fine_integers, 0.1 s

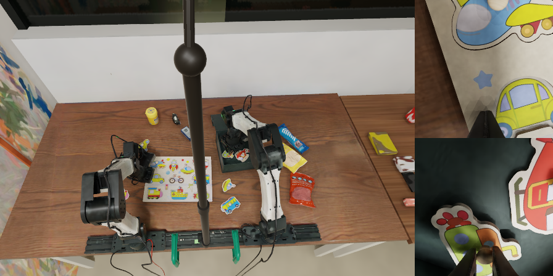R 383 -137 28, -5 5 -100, -80 -60 1, 12. L 274 241 20, 26 -16 -95, -32 -95 8, 0. Camera -199 1 997, 56 -3 -82, -5 -100 0
38302,-13734,2782,-27851,14024,1109,1158,27353,24085,2007,29525,-4616,4245,0

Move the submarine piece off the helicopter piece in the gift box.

38201,-13162,2535,-27744,13952,1154,0,26371,24093,1318,29570,-4582,3706,0
